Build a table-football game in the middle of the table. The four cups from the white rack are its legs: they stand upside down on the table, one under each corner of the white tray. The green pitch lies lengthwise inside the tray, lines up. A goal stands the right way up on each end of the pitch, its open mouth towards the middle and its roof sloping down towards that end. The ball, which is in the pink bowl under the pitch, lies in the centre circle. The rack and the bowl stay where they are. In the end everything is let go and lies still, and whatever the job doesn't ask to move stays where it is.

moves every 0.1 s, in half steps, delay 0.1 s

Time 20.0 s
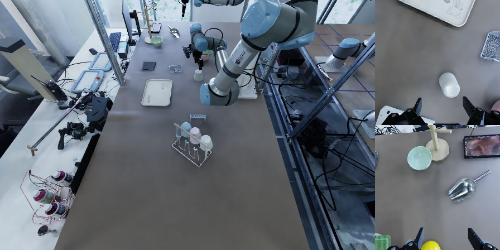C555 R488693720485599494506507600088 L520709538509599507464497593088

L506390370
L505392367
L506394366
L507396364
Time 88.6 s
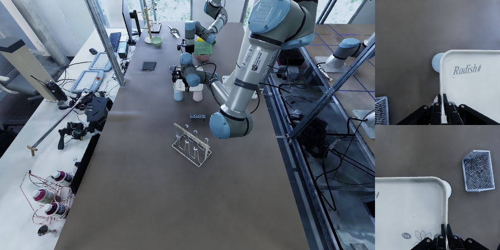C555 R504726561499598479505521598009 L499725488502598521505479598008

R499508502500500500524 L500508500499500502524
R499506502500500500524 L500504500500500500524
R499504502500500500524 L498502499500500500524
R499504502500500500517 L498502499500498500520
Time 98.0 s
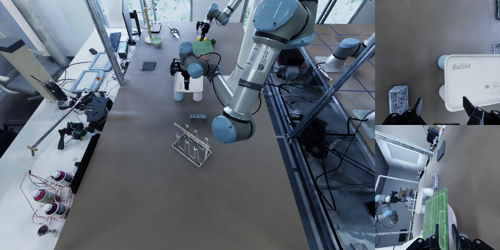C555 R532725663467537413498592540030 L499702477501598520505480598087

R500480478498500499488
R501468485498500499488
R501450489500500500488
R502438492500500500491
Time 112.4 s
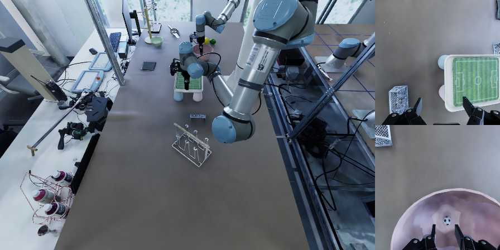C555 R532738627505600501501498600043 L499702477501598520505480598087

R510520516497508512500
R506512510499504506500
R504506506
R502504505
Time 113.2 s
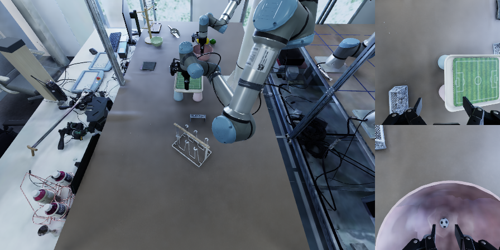C555 R533740629500600500505500600043 L499702477501598520505480598087

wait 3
R501512498
R501524498
R503534499
R502542496
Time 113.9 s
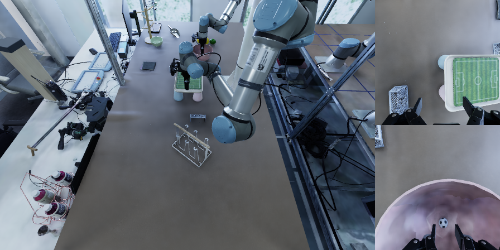C555 R534742629500600501505499600043 L499702477501598520505480598087

R500546496
R500546496
R500536496499500502460
R500524496499500502460
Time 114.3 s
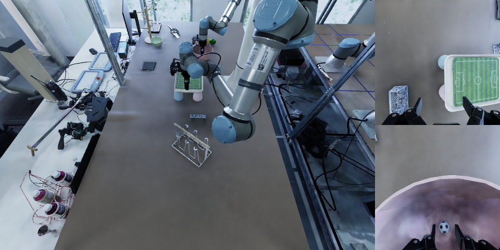C555 R534747629500600501505499600043 L499702477501598520505480598087

R499514497499500502460
R497506496
R497502496500500500469
R497502496500500500478
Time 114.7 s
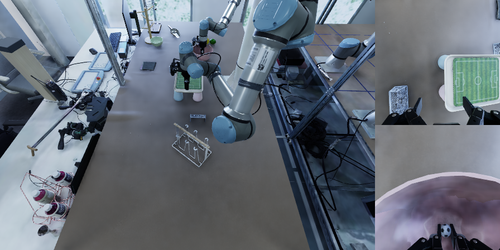C555 R534749629500600500505500600022 L499702477501598520505480598087

R499502497500500500478
R500500500500500500478
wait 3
R500498500
R502496501
R501494503
R501492503
R501492503
R501494503
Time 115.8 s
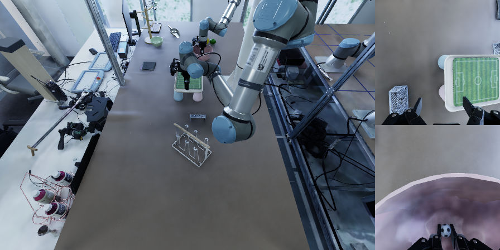C555 R534749628500600500505500600022 L499702477501598520505480598087

R501494503
R501496503
R501496503
hold
hold
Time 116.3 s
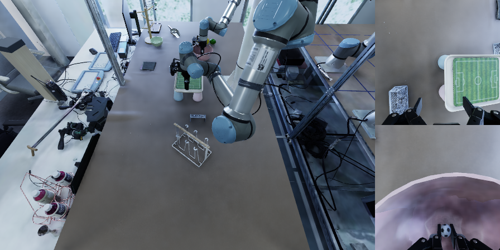C555 R534748629500600500505500600022 L499702477501598520505480598087

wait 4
R500496500
R500492500
R500472500
R500452500
R500416500
R500386500
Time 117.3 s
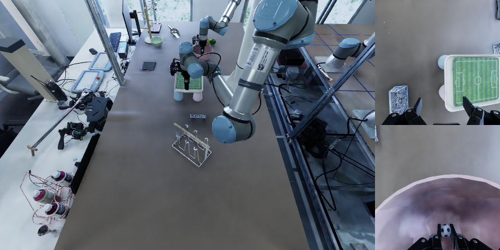C555 R534744629500600500505500600022 L499702477501598520505480598087

R497372492
R494368484
R489376466
R486386451
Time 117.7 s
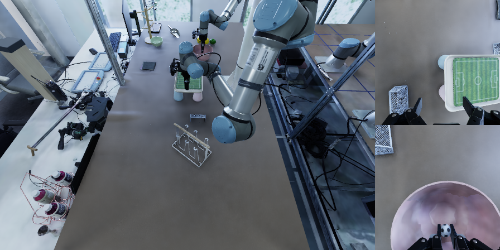C555 R534729628500600500505500600022 L499702477501598520505480598087

R481396433
R477404418
R481430433
R486454451
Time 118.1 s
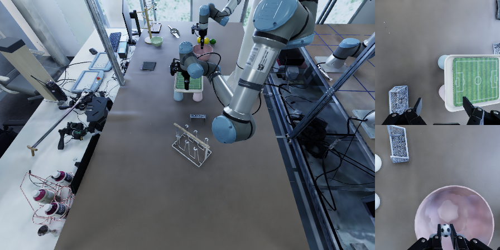C555 R531717620500600501505499600022 L499702477501598520505480598087

R491474472
R496486485
R497492492
R498496495
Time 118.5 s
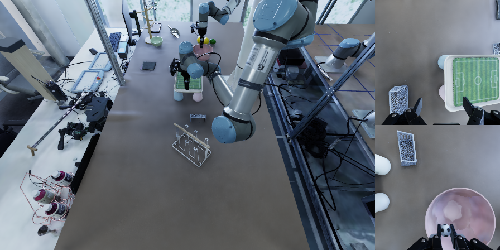C555 R530714617500600500505500600022 L499702477501598520505480598087

R499498497
hold
hold
hold
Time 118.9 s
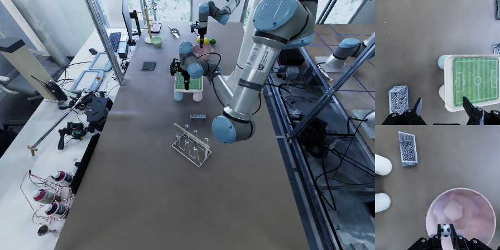C555 R530714616500600500505500600022 L499702477501598520505480598087

hold
R496504494
R484514473
R465528439
R444542398
R426552352
R410552307
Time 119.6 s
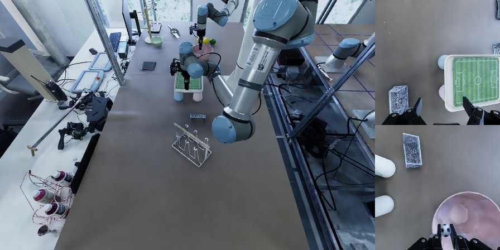C555 R527716610500600500505500600022 L499702477501598520505480598087

R401544265
R423530307
R424512282
R429494263
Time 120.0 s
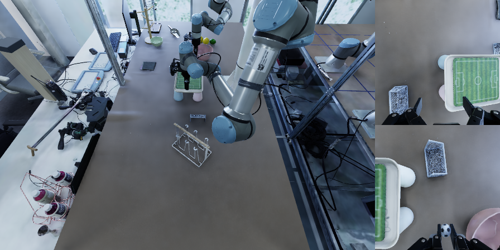C555 R515722583500600500505500600022 L499702477501598520505480598087

R429474234
R447472285
R452456278
R462442285
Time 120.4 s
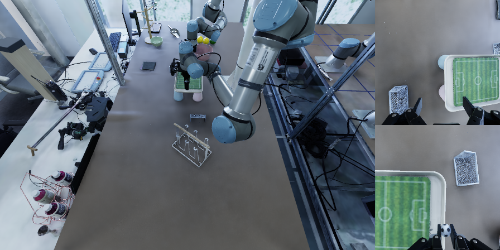C555 R507720555500600500505500600022 L499702477501598520505480598087

R469432290
R475430309
R484440351
R492458401
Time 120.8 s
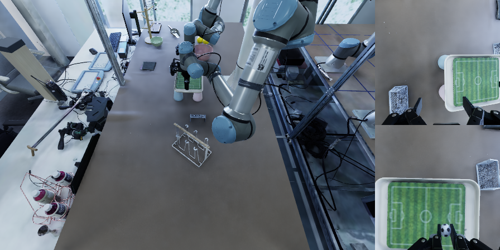C555 R503712531500600500505500600022 L499702477501598520505480598087

R497476441
R500488471
R502496486
R501500494
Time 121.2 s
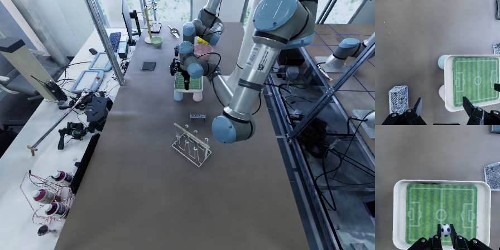C555 R502709525500600500505500600022 L499702477501598520505480598087

R502500496
hold
hold
hold
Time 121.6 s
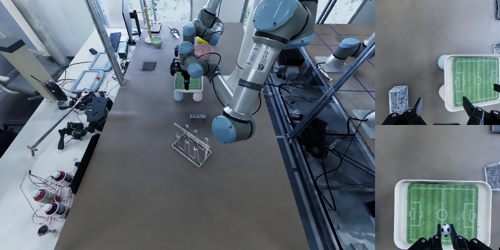C555 R502709524500600500505500600022 L499702477501598520505480598087

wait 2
R500512500
R500524500
R500534500
R500542500
R501548503
R501548503
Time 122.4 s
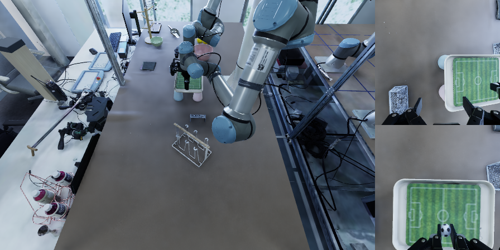C555 R502712524500600500505500600022 L499702477501598520505480598087

R501550503
R499550502
R499548502
R499550502
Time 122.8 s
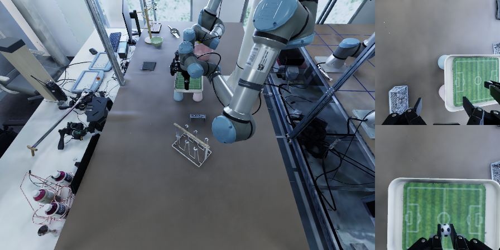C555 R502718523500600500505500600022 L499702477501598520505480598087

R499550502
R501548503
R500540504
R500532504
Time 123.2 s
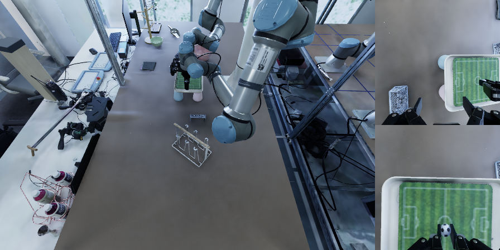C555 R502723523500600500505500600022 L499702477501598520505480598087

R500524504
R500516504
R498512504500500500514
R499508502500500500512
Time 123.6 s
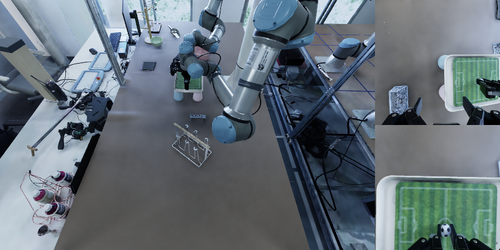C555 R502726523500600500505500600022 L499702477501598520505480598087

R499506502500500500512
R501504503500500500512
R501502503500500500511
R501502503
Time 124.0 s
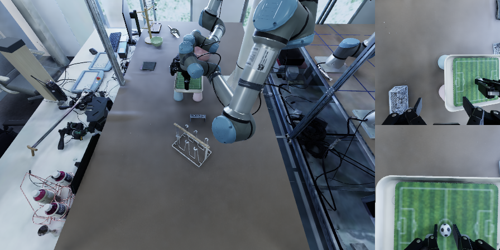C555 R502726523500600500505500600034 L499702477501598520505480598087

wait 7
R500494500
R500490500
R500472500
R497456501
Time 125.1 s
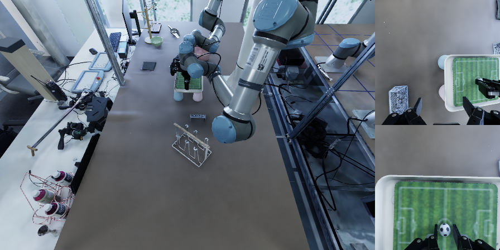C555 R503726524500600500505500600034 L499702477501598520505480598087

R496446505490500506500
R491440509481500513500
R488436525473498520540
R484436543468498525540
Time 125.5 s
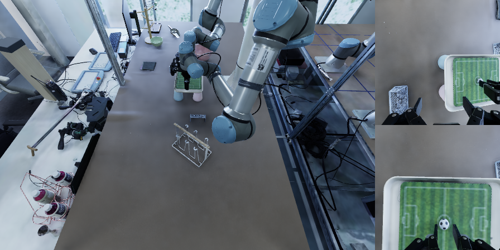C555 R502720524497600496504505600034 L499702477501598520505480598087

R480430561466498526540
R477426577466498526540
R481440564474498518540
R485458546482498514529
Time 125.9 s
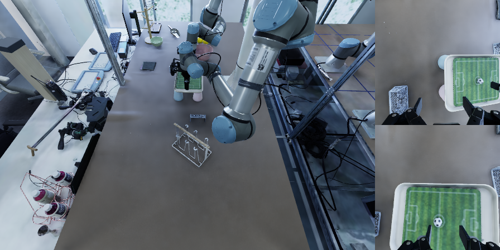C555 R500712531487597482502519598074 L499702477501598520505480598087

R489474528489498508514
R493486514496500505514
R494492508497500501507
R496496505
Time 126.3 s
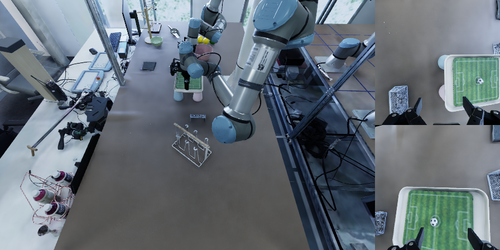C555 R500709534484596478501523597088 L499702477501598520505480598087

R496498503
hold
hold
hold
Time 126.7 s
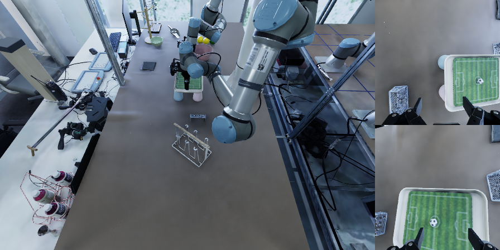C555 R499709535484596477501523597088 L499702477501598520505480598087

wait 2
R497506505
R486518520498500504500
R472536544493500506500
R456556579489500508500
R443572612486500511500
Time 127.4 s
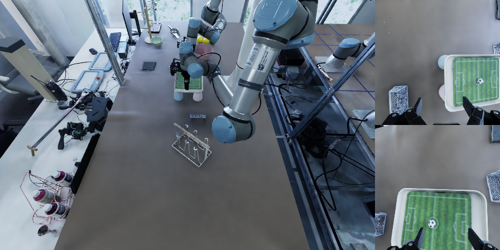C555 R497711538483595476501525597088 L499702477501598520505480598087

R437582647483500512500
R437586676480498515500
R444582699479498517500
R453574712479498517500
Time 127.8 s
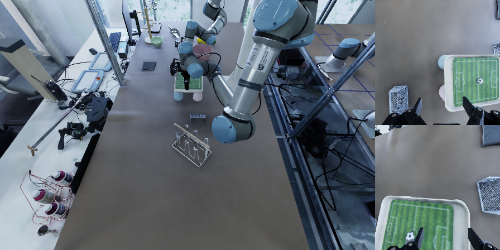C555 R489721555478592469499532595088 L499702477501598520505480598087

R467562715480498515500
R479548703482498514500
R490534676485498513500
R498522636489498510500
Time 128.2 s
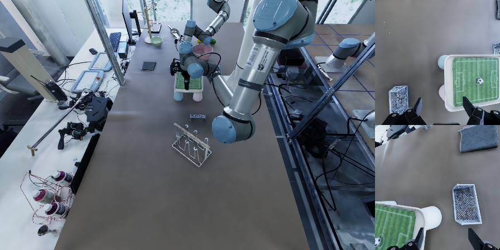C555 R485729580473588461496539592088 L499702477501598520505480598087

R500512589492498507500
R502506552496498505500
R501502527
R500500513
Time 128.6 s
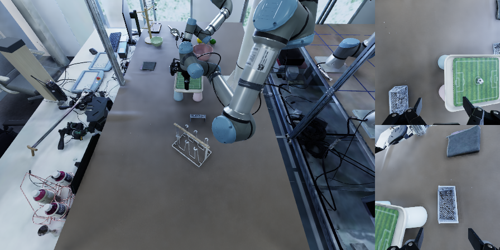C555 R485730590470586458494542591088 L499702477501598520505480598087

R501500507
hold
hold
hold
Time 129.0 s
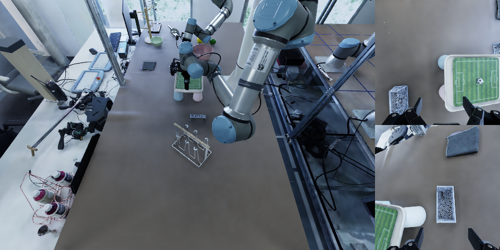C555 R485730591470586458494542590088 L499702477501598520505480598087

hold
hold
hold
R497510496497502501479
R496522494496502503479
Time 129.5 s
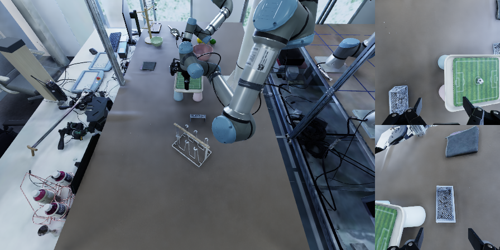C555 R485730591470586458494542590088 L499702477501598520505480598087

R495530491494502504479
R495538487494500504490
R494542484491500505490
R494540484492500503500
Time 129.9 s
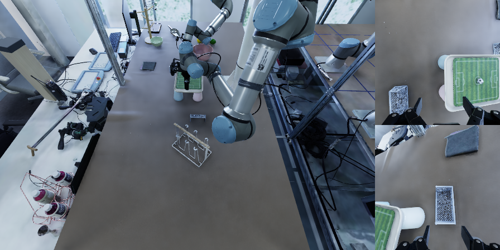C555 R484734591468584456493544590067 L499702477501598520505480598087

R492542483494500504500
R492544483494500504500
R492540483
R492542481
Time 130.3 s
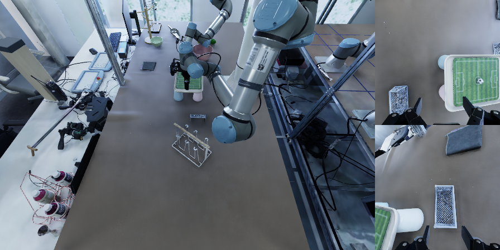C555 R484738589467583454493546588067 L499702477501598520505480598087

R490542480
R490538480
R492530483500500500460
R495520487500500500460
